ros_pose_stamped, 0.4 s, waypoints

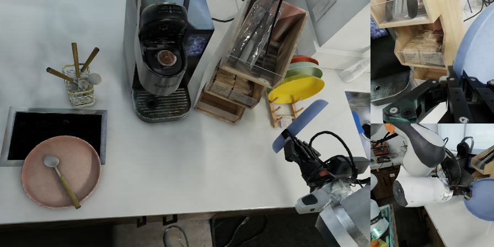R 517 -276 244, 93 17 -33, 5 -94 -33, 8. Camera 300 201 864, 36 -27 -89, -10 -96 25
pose: {position: {x: 0.5171, y: -0.2755, z: 0.2444}, orientation: {x: -0.813, y: 0.072, z: -0.557, w: 0.153}}
gripper: {position: 0.0084}

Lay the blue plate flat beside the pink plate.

pose: {position: {x: 0.4473, y: -0.1650, z: 0.2097}, orientation: {x: -0.828, y: -0.223, z: -0.506, w: 0.092}}
gripper: {position: 0.0000}
